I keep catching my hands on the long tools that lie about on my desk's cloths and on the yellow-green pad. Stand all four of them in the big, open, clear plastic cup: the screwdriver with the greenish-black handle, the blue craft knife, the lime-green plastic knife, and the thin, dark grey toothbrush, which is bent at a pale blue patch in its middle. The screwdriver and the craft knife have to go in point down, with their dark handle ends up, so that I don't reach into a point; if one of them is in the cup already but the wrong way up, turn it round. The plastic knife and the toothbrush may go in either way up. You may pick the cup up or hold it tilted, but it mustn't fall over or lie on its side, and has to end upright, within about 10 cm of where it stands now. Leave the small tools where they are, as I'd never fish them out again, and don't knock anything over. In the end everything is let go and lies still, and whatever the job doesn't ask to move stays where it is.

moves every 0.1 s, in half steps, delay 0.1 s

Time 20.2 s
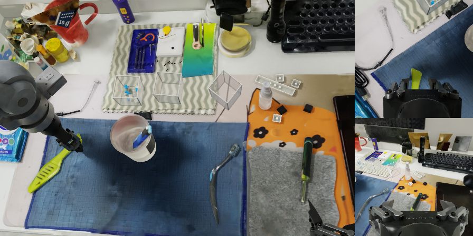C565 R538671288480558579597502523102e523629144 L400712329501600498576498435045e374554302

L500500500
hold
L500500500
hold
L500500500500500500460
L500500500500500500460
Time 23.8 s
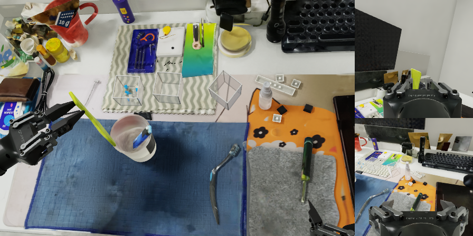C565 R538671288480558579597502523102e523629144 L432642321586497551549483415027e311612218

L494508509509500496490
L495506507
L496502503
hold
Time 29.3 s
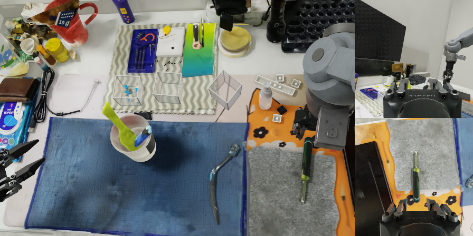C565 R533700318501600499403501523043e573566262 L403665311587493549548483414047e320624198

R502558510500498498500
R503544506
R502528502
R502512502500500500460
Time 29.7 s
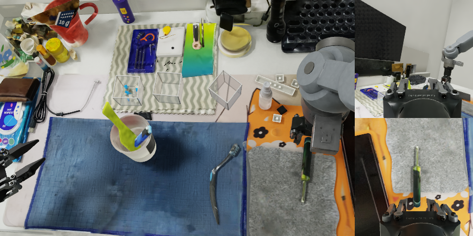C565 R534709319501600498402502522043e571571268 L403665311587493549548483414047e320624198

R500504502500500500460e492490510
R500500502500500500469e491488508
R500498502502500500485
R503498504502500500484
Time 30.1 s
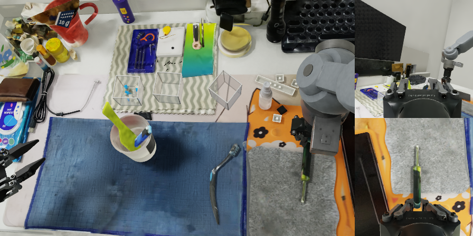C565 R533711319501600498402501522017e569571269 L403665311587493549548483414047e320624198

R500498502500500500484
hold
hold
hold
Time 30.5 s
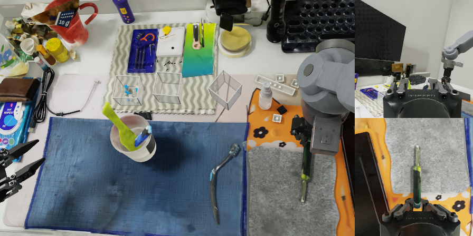C565 R534711320501600498402501522017e570570268 L403665311587493549548483414047e320624198

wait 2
R500484500
R498468500
R480436500507492505490
R462414494512486508490
R422404494518474509490
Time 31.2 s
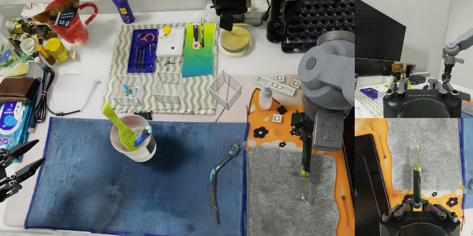C565 R533704320500600500402500520017e571567266 L403665311587493549548483414047e320624198

R388404496524460510490
R361414496526450510490
R357424497526448510490e485462505
R353432497526444510490e477466518
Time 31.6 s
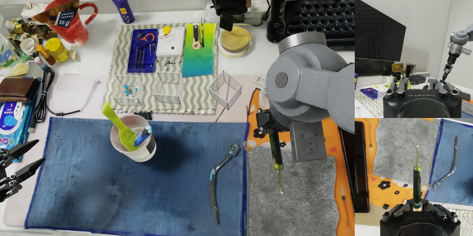C565 R510684320491598517401493489017e574559259 L403665311587493549548483414047e320624198

R356436499526444510490
R354442499527448514490
R352444502527448517490
R352448500530450521490
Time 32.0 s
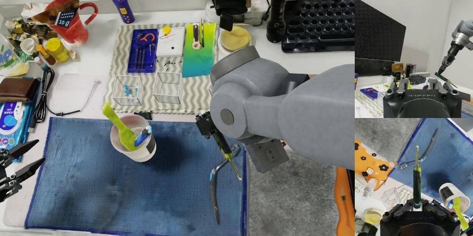C565 R481671321474592530414491450017e569555263 L403665311587493549548483414047e320624198

R354450501530454523490
R358454499533460527490
R358454503536464532490
R371466496537470534490
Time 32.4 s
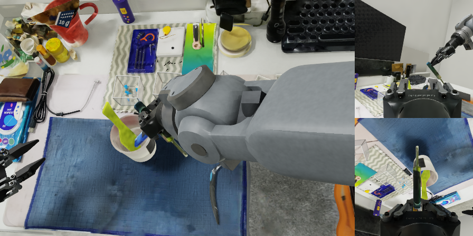C565 R451659323448575539435495424017e565558270 L403665311587493549548483414047e320624198

R382470500539476536490
R414484497537484534490
R439496499534490531490
R471510497522498521490
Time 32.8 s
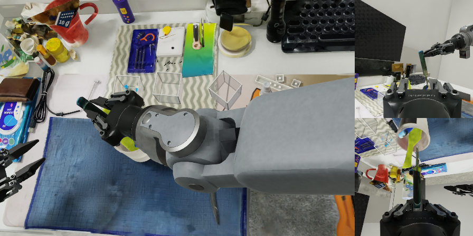C565 R430652324425546547449505414017e561568277 L403665311587493549548483414047e320624198

R489514496510500512490
R498506500505500505490
R502506502
hold
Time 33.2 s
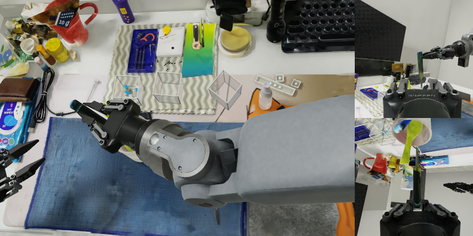C565 R427654323421536550449509414017e560575279 L403665311587493549548483414047e320624198

hold
hold
R503514495
R505528491
R510558488500500500490
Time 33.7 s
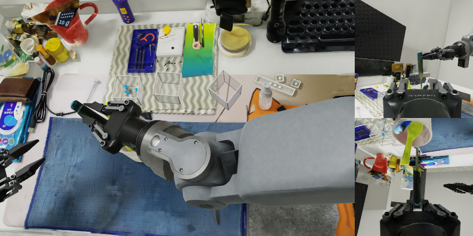C565 R428655323421535550449509414017e560577280 L403665311587493549548483414047e320624198

R512574488
R517588491e472530523
R513584496e468528526
R512572498
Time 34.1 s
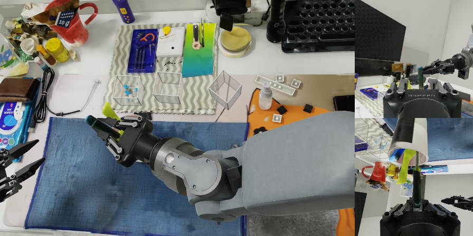C565 R430669321421534550449509414017e557583282 L403665311587493549548483414047e320624198

R512560498
R508538499
R504524499
R500510500502500500522e487498508
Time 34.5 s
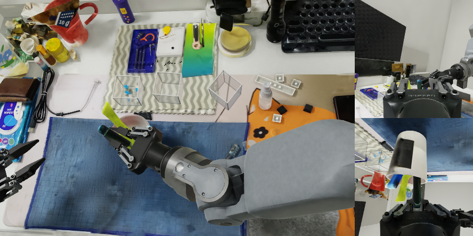C565 R432679320421535550449509414017e554588284 L403665311587493549548483414047e320624198

R500506500502500500522e488494510
R500502498500498500519
R500498502500500500506
hold
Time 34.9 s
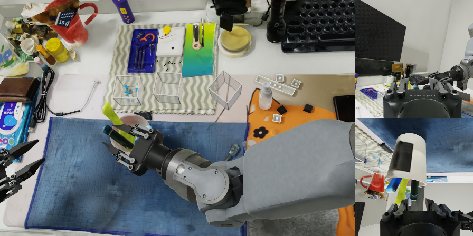C565 R432680320421535550450509414037e552588285 L403665311587493549548483414047e320624198

hold
hold
hold
R511484492498502498500
R522468484495502497500
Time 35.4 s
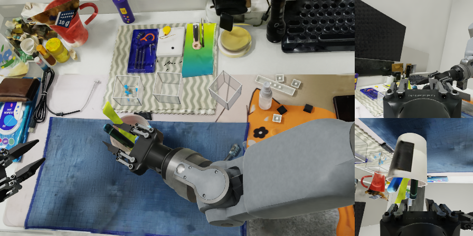C565 R432680320421535550449509414038e553587285 L403665311587493549548483414047e320624198

R537464469482516491500
R545470457467528484500
R543484442460532483500
R544496448460534483500
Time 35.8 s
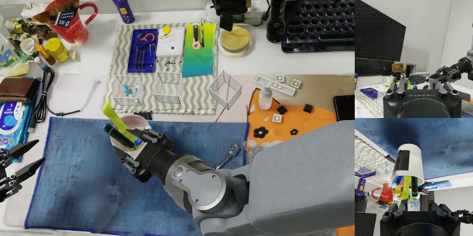C565 R441676315434552554437501422038e558578281 L403665311587493549548483414047e320624198

R551516444460534481500e500470498
R558522449462534480500e496476501
R571532445462534478500
R580536445462536478500
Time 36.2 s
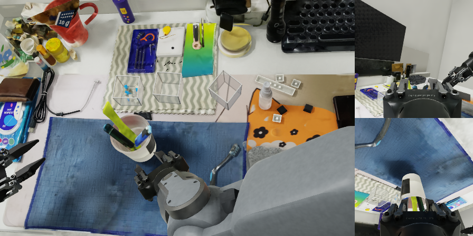C565 R454680304458576549418492444038e559573280 L403665311587493549548483414047e320624198

R590544446462538478500
R595548449464538478500
R589554454466538478500
R581556461468538479500
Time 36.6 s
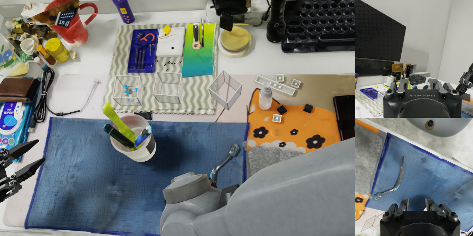C565 R473690292485593533404494471038e561573279 L403665311587493549548483414047e320624198

R549544481477526486500
R522530496486516490500
R507516503495508495500e481498518
R501506504e488492510
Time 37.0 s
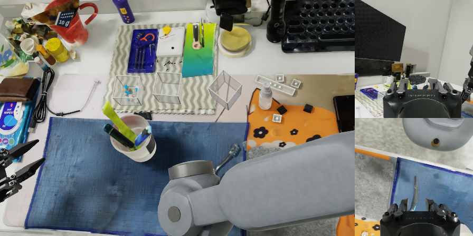C565 R481698288498598520401501488038e560576280 L403665311587493549548483414047e320624198

hold
hold
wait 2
R501524504
R499546506
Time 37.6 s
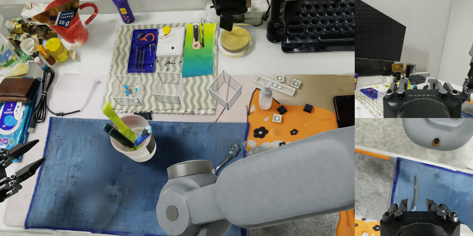C565 R481699289499598520401501489038e558576281 L403665311587493549548483414047e320624198

R501558504
R501558504e468518526
R501544504e466504524
R505530503
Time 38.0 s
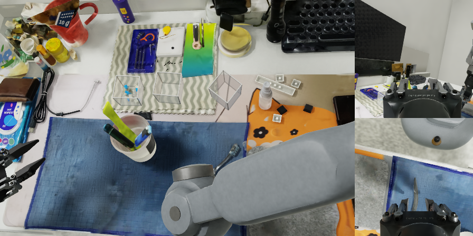C565 R481709290498598520401501489038e554580285 L403665311587493549548483414047e320624198

R503514504500500498463
R502508500498500500463
R500502498498500500474e487486508
R502502498500500500494e487488508
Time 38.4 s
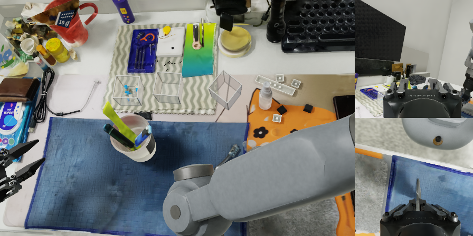C565 R481711291499598520401501489007e551581287 L403665311587493549548483414047e320624198

R502502498500498498494
R502502498500500500494
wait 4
R500486498
R499470496
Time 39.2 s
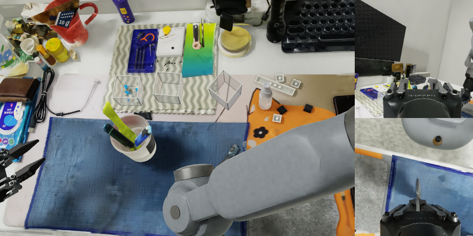C565 R481711291499598520401501489007e551578287 L403665311587493549548483414047e320624198

R489434494496500511494
R476408490494500521494
R463382488492502534494
R454368480488504545494
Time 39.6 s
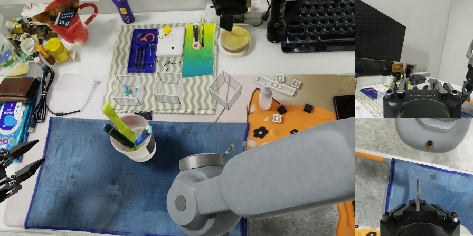C565 R479698288489598515401490490007e559571279 L403665311587493549548483414047e320624198

R447364487483508552494
R441366490479510554494
R438372505478514557494
R435380510474518559494
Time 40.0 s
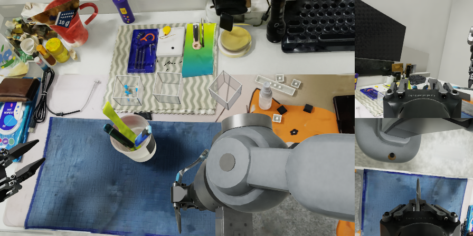C565 R467672282454589500411454500007e577564256 L403665311587493549548483414047e320624198

R434394528470524558494
R431404537467528557494
R428430553465532553494
R426448564462536549494
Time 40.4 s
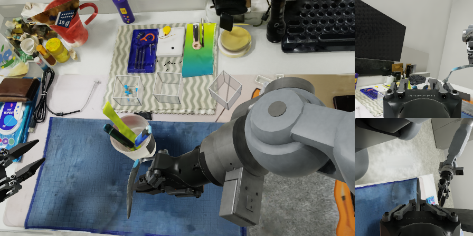C565 R452650287420560494441424528007e581568248 L403665311587493549548483414047e320624198

R435484579463536541494
R440508588465534535494
R463524565475526521494
R480526538486518511494
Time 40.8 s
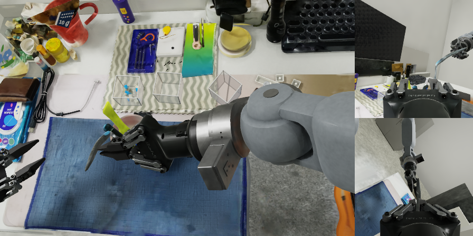C565 R440646301406535503473423557007e577574258 L403665311587493549548483414047e320624198

R491512518493510505494
R497502505
R498496502
R498496502
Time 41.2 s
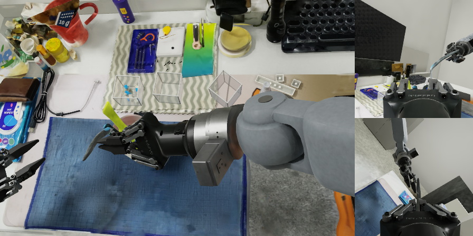C565 R438649306405531508481426564007e575578261 L403665311587493549548483414047e320624198

R498496502
R498496502
R498496502
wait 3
R502514502500500502494
R506530501501500504494
R509560503
R509580506498500502494e474524537
R510590510e466524547
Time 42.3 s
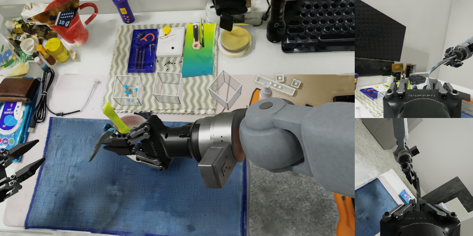C565 R439656307405528509483424563007e574582264 L403665311587493549548483414047e320624198

R510596510
R508586511
R508574509e463520541
R505552505e463500541
